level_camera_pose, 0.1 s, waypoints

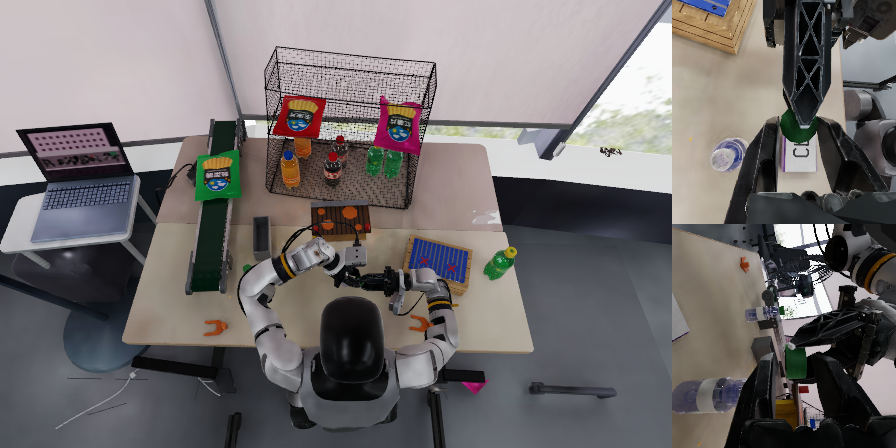R 89 970 393, -99 11 2, -10 -98 18, 27. L 77 966 398, 65 75 -15, -2 -18 -98, 26. Camera 1126, 2 86 51, 100 -2 0
R522742348401511502490402518027 L519741349565575485498482402026

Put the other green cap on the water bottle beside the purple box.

R529742348402510520494402519028 L510744356578563496502491400000
